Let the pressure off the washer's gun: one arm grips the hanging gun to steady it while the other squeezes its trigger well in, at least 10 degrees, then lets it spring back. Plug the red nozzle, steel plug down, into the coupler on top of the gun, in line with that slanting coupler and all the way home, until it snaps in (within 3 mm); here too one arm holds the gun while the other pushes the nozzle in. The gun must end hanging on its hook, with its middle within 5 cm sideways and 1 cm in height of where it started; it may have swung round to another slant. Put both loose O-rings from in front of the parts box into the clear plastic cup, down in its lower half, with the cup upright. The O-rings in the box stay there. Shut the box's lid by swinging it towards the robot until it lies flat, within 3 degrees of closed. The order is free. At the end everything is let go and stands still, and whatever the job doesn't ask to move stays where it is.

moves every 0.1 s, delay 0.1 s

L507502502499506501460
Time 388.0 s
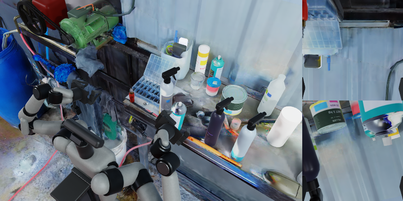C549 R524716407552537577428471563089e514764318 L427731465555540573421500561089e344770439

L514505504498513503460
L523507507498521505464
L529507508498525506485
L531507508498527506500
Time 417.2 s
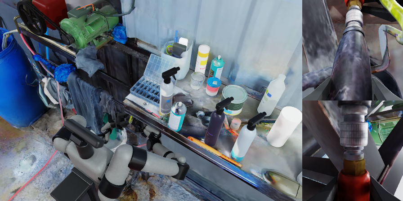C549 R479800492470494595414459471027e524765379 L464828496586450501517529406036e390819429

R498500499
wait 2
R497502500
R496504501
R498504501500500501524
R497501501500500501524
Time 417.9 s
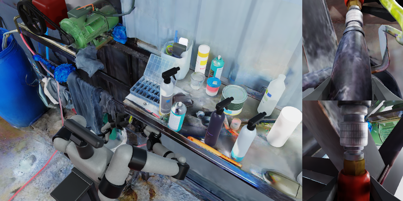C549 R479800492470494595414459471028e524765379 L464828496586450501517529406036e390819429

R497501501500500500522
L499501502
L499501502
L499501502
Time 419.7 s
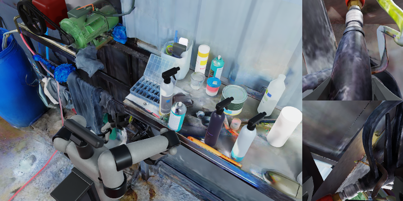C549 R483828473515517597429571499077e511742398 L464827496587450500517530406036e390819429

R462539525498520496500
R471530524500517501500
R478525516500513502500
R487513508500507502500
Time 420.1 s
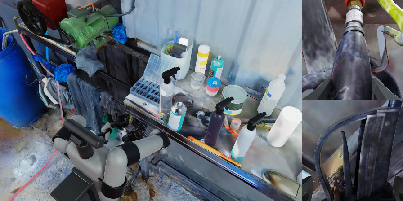C549 R470841481537517591433573514077e504758408 L464827496587450500517530406036e390819429

R497504503500503501500
hold
hold
R502500501
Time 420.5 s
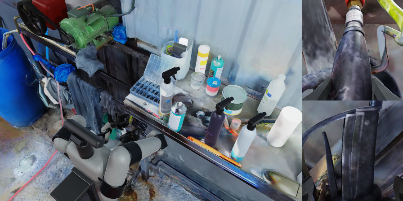C549 R469842482539518590432572515077e502762409 L464827496587450500517530406036e390819429

R502500501
hold
R505501507
R510504514
R512505520
R510506521
R506507519
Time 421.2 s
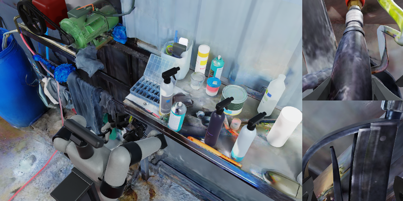C549 R476843488541516590435574516077e501763409 L464827496587450500517530406036e390819429

R504506518
R500504511500499501460
R496503506500499501460
R496501503501500501471
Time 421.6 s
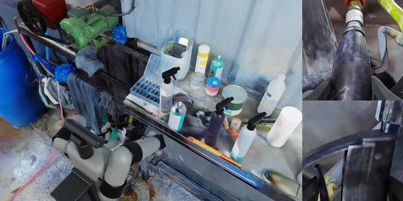C549 R475847492540519590433573514048e500765410 L465827496586449500517529406037e390819429

R498500504501500500488 L498501501
R499499503501500500487
R500498503501500500487
R501498503
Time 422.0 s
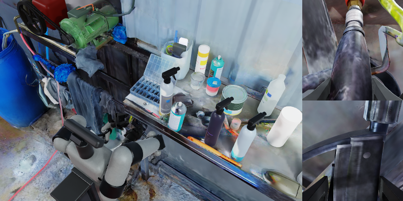C549 R475847492540519590433573514048e499766410 L464827496586449500517529406036e390819429

R500498503
R501498503
R501498503
R501498503
R501498503
R501498503
R501498503
R501498502
R501499501
hold
R501498501501500500529
R502496501501500500529
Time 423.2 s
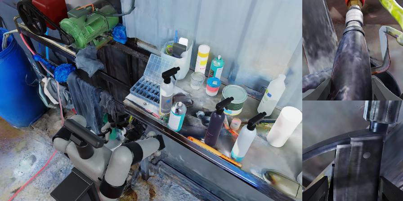C549 R475847492540519590433573515053e499766410 L464827497586450500518529406036e390819429

R502496500500500500523
R500495498
R495495485
R487494472
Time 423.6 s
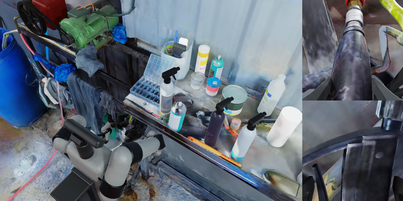C549 R476844492540517590433573516075e500764410 L464827496586450500518529406036e390819429

R483495466 L501500499501500500529
R486497465 L501500499501500500529
R494499478 L500501499500500500527
R498501490 L500500499500500500508
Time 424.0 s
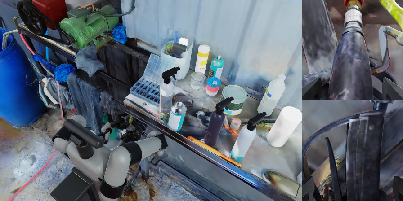C549 R470842481539518590432572516075e502762409 L464827496586450500517529406063e390819429

R500501496 L488501498
R501501497 L476502496
R501501497e505504495 L462506494
R501501496e505505495 L455509493
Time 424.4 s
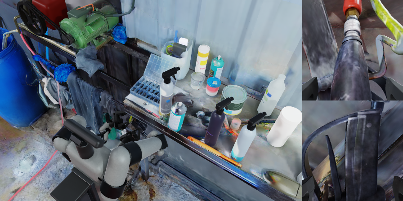C549 R471842482540517590434573516075e502762408 L458826495586448499517530406064e386819427

R500501497 L460507495
R494504495 L468505496
R494503496 L483502497
R495502496 L493502500
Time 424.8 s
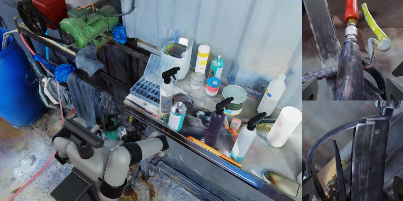C549 R472842482541517590434573517075e503763407 L446828493586449500517530406064e379818423

R495502496 L498501500
R495502496
R495502496
R495502496 L499502501
R495502496 L499502501
R497502497
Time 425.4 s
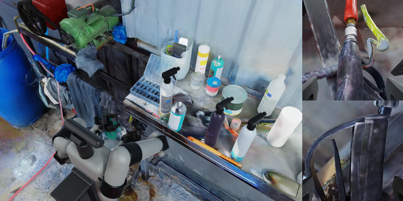C549 R471842481540517590433573516075e503763407 L446828492586449500517530406064e378818423

R498501498 L498501501
L498501501
hold
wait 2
R497497485 L499487501497498506460
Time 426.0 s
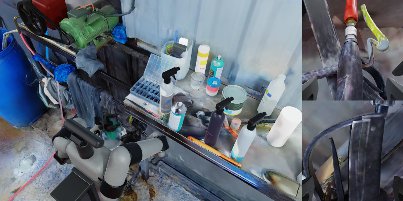C549 R471842481540517590433573516075e504762407 L445828492586449500517530406064e374817422

R495493469 L499474502494497512460
R494490452 L498458500492496520460
R498486448 L499451499490495525471
R498487456 L503447494490497523487
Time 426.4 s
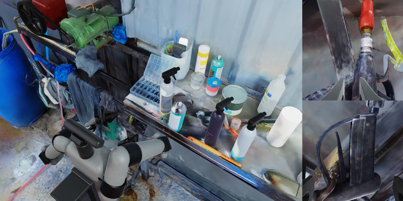C549 R467840463539519590433573514075e508763402 L444811496595471512519523405000e357808419

R498490467e526522461 L505451493489498519500
R503496483 L507452496489499513500e483482492
R504503490 L507449499491500509500e496493498
R503500499 L508445503492500505500
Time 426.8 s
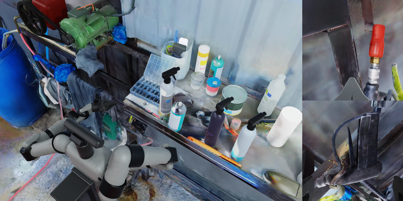C549 R466837454539519590432572514075e514766394 L446790496599494516517512402000e344796418

R503499501 L507437506495499502500
R502499501 L510438507495500501500
R502499501 L511438510496501501500
R502499501 L518442517497503502500
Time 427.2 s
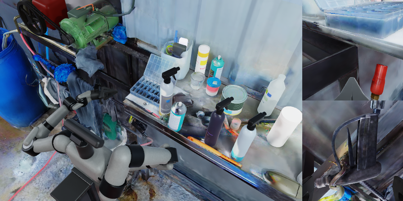C549 R466837454539518590433573514075e514766394 L449767499599498516516503401000e345791428

R502500501 L524446525498504503500e504451559
L533458532498506503500e505434561
L539469536499508503500
L542481540501509503500
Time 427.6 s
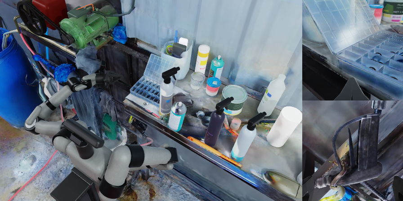C549 R467837454539518590433573515075e514766394 L460751512600501508508497400000e349768448

L532485530502509502500
L525487524504506503500
L532489532505507504500e559421520
L544500541503509505500
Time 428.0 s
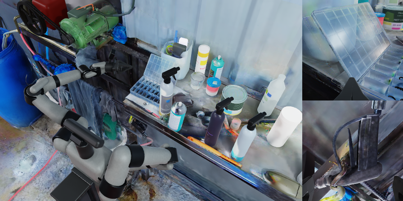C549 R467837454540518590433573515075e514766394 L471742524600500499499501400000e362735461

L549516541499511506500e579496532
L546524537498511506500e572525529
L534518528498508504500
L525515522498505503500
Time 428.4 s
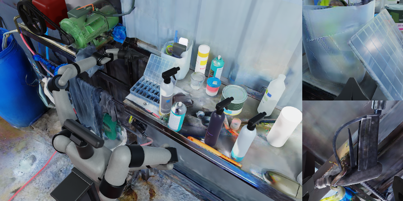C549 R467837454540518590433573515075e514766394 L487742540599504485485502401000e386733470

L514512510498503502500
L506510503
L502507499
L500502500
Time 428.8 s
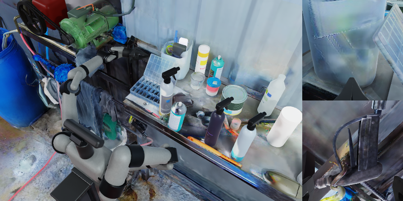C549 R467837454540518590433573515075e514766394 L490744542598505483483500402000e394741473

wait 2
L509501494500502500500
L519501488500503500500
L521498479500506500500
L517494475500508500500
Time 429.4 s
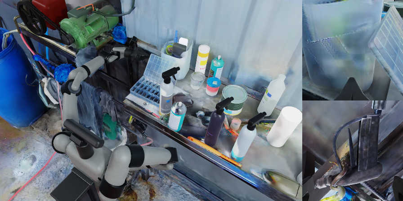C549 R467837454540518590433573515075e514766394 L495744538598504478478500402000e395741473

L501488473501510501500e495500499
L489479471502512501500e487497498
L480480472504513503500
L476489474507512506500
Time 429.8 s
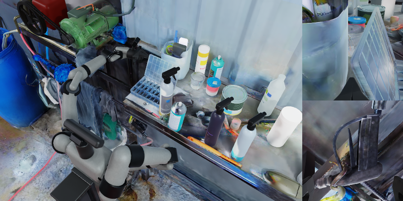C549 R467837454540518590433573515075e514766394 L494739526592507462462500407000e392740472

L478493469512510506500
L479494467516508506500
L479500470520504505500
L478504473523501503500
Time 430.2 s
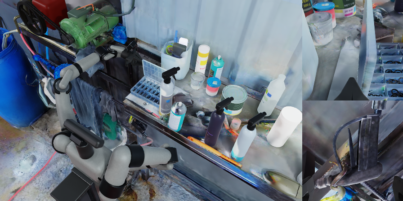C549 R467837454540518590433573515075e514766394 L486740513585526455450513414000e381736469

L479511474522498503500
L480516477520496504500
L483521481516493505500e464509485
L485525484512489505500e467513485
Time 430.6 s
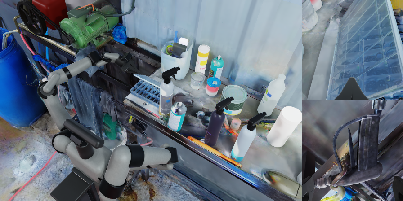C549 R467837454540518590433573515075e514766394 L479747502584543467451532419000e367739464

L489526489507488504500
L491527493504488503500
L495520498502491501500
L498515499501495500500
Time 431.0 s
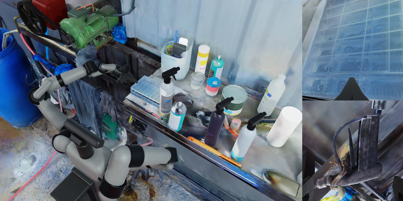C549 R467837454540518590433573515075e514766394 L476758498585550482461535415000e359743460

L499510502501497500500
L499511501501497501500
L499511501
L499510500
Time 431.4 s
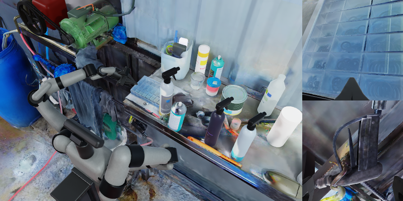C549 R467837454540518590433573515075e514766394 L476758498586549486464538414000e357745459

L499509501
L499510501
L499509501
L499509501
L499509501
L499509501
L499509501
L499509501
L498508501
L498508501
L499508501
L499508501
L493495501499500502528
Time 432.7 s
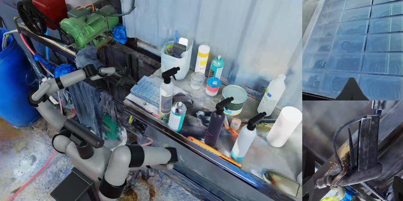C549 R467837454540518590433573515075e514766394 L476758498586549486465538414000e357745459

L488482501499500502528
L486474499499500501523
L489467499500500499505
L494472499
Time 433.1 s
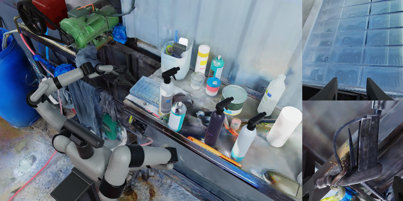C549 R467837454540518590433573515075e514766394 L471754498584552485464533413027e356745458

L498482499502501497500
L500491499
L500494499
L501494498
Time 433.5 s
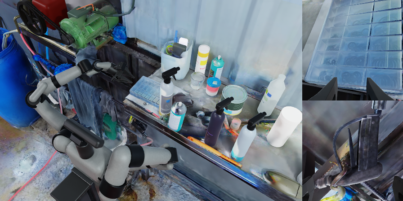C549 R467837454540518590433573515075e514766394 L471751499585551486464535413027e355745457

L501494499
L501493499
L501493498
L501493498
L501493499
L501493499
L501494499
L500494498
L500492500e500499500
L498490503502500498500e499498499
L495486508503499498500e498498499
L491481514504499496500e497498498
L488477517506499496500e496497498
L485473522507498495500e495497498
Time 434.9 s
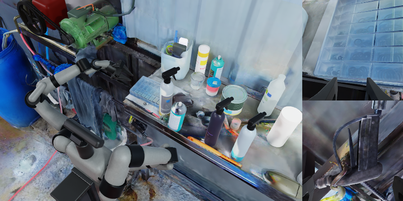C549 R467837454540518590433573515075e514766394 L467749504586550489467538414027e354745457

L483467522508498494500e495497498
L481466523508498493500e495498498
L479466523508499493500e496499498
L479465521509500493500e497499499
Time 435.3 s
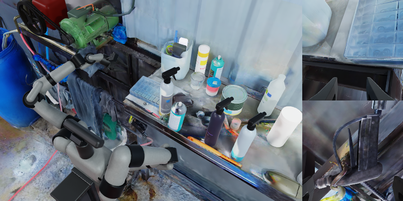C549 R467837454540518590433573515075e514766394 L460740513589546496472547416027e353744456

L479465520509500493500e497499500
L481469516509501494500e499500501
L484471514509503494500e500500503
L489474510509505495500e503501506
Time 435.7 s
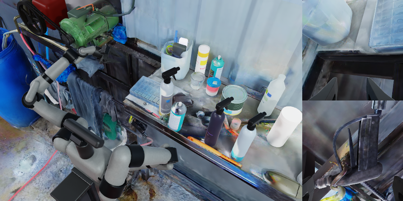C549 R467837454540518590433573515075e514766394 L452730521592539500475558422027e353745456

L494481506508506496500e505503508
L505494499506509499500e507504512
L511507498505510502500e508503514
L517501492507512501500e509501516
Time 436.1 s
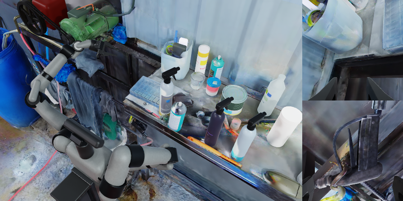C549 R467837454540518590433573515075e514766394 L451726523593537495470566431027e356744458

L525494482509514501500e511496517
L532496474510516504500e513493518
L536500468512518506500e515491518
L539503463513519507500e517488518
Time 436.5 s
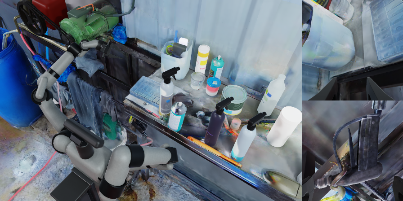C549 R467837454540518590433573515075e514766394 L462725514588543482454572448027e364742462

L540505458514520509500e518484516
L539507455516520511500e520480514
L537510452518520513500e521477511
L533511450520521514500e521474508
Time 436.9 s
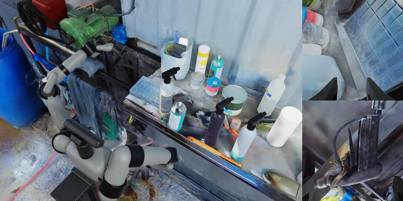C549 R467837454540518590433573515075e514766394 L477731499574560470433570475027e374736465

L529514449520521515500e522471505
L523517453521519515500e521470501
L517520459521518516500e520470498
L511522466521517517500e520470495
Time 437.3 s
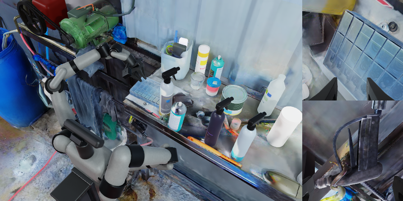C549 R467837454540518590433573515075e514766394 L487739481550582472417555512027e383726465

L506522472521516517500e519471492
L502520477521515516500e517473489
L498517483520512515500e514475488
L496514488518510514500e512478487
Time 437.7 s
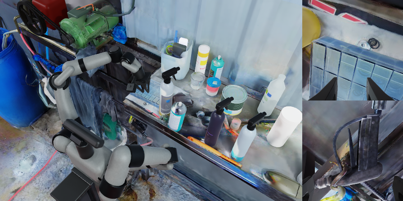C549 R467837454540518590433573515075e514766394 L488749472525596489412527539027e391716463

L494511492516509512500e511480486
L494508496514508510500e509483486
L495505498512507508500e507487488
L496502499509505506500e505491490
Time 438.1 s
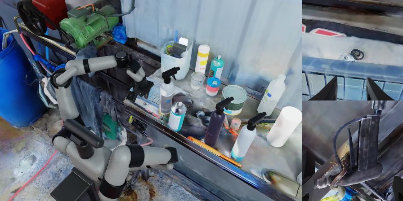C549 R467837454540518590433573515075e514766394 L486754471510599505414506551027e394710459

L497500499505503504500e503495492
L498498500503502502500e501498494
L499497499
L500497499
